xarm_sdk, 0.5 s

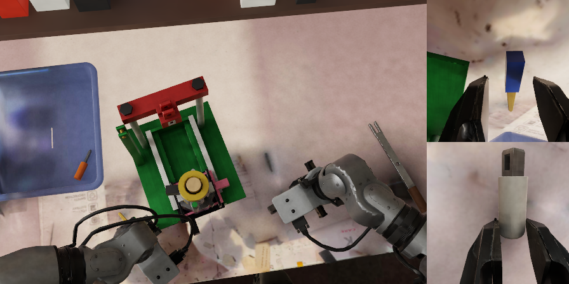R 240 -147 16, 3 28 -96, 90 41 14, 22. L 195 152 13, 16 11 -98, -55 83 1, 38. Camera 107 22 899, 27 -3 -96, -9 -100 0
right.set_servo_cartesian([240.4, -147.1, 16.1, 171.5, -14.1, 116.6])
right.set_gripper_position(237)
left.set_servo_cartesian([195.2, 152.1, 13.5, 179.6, 11.0, -146.5])
left.set_gripper_position(403)

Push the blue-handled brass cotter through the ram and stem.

right.set_servo_cartesian([240.5, -147.3, 16.2, 171.5, -14.1, 116.5])
right.set_gripper_position(0)
left.set_servo_cartesian([190.5, 152.0, 11.7, 178.7, 9.6, -146.9])
left.set_gripper_position(407)
